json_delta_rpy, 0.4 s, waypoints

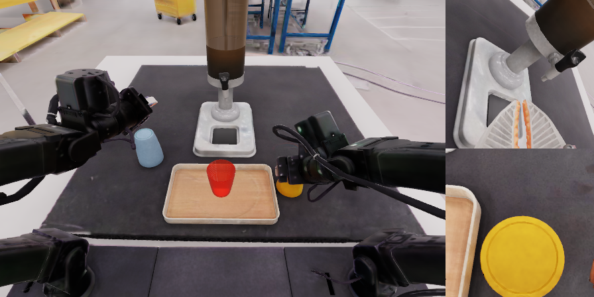R 257 -197 88, 61 5 -79, 9 -100 1, 90. L 341 169 243, 91 -34 -25, -9 -72 68, 3. Camera -138 -6 545, 72 0 -69, 0 -100 0

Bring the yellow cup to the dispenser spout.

{"right": {"position": {"x": 11.5, "y": 1.0, "z": -20.9}, "rotation": {"roll": 0.4, "pitch": -0.8, "yaw": -0.1}, "grip": 1.00}, "left": {"position": {"x": 0.0, "y": 0.0, "z": 0.1}, "rotation": {"roll": 0.0, "pitch": -0.1, "yaw": 0.0}, "grip": 0.05}}
